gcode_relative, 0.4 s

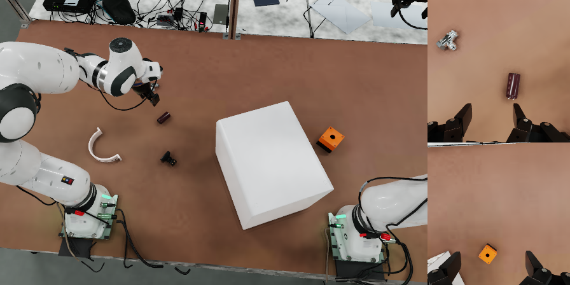R 541 -526 535, 9 -2 -100, -2 -100 2, 89. L 422 341 146, 10 -4 -99, -50 -86 -1, 60. Camera -229 21 1134, 43 3 -90, 8 -100 1

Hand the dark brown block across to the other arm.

T1 G91 G1 X0.0 Y0.0 Z0.0 A0.0 B0.0 C0.0 S89.4
T2 G91 G1 X-6.8 Y-15.8 Z-32.5 A-0.8 B-0.5 C-2.9 S60.5
